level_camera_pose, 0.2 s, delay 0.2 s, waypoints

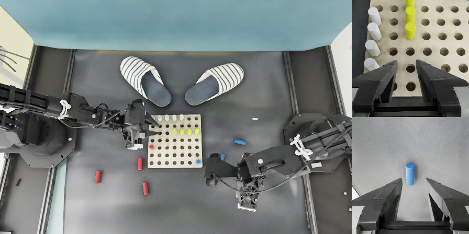R 207 715 -3, 15 96 -22, 22 19 96, 27. L -80 727 186, 76 65 1, 2 -1 -100, 22. Camera 783, -1 95 30, 100 1 0
R552679249515596478522519596027 L480682297576565501502499400022

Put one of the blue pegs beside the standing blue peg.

R557683243540591485522507597028 L478689296570571500501499400022
